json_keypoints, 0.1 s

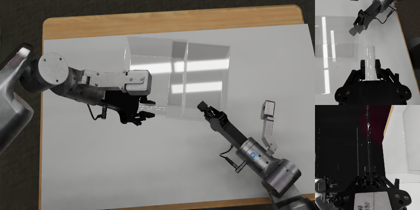R 404 -100 112, 77 64 -1, -1 0 -100, 3. L 373 39 229, -10 -73 -68, -99 13 0, 19. Camera 119 36 1059, 30 -2 -95, -7 -100 0
{"right": {"points": [311.8, -176.9, 113.6, 403.9, -99.8, 123.5, 403.6, -99.8, 101.0]}, "left": {"points": [384.9, 126.0, 310.3, 353.4, 41.4, 228.8, 392.3, 36.2, 228.7]}}

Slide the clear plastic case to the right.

{"right": {"points": [301.7, -203.7, 120.5, 391.6, -124.2, 129.9, 391.5, -124.2, 109.9]}, "left": {"points": [378.8, 112.8, 311.6, 357.5, 27.4, 229.4, 377.4, 24.9, 229.3]}}
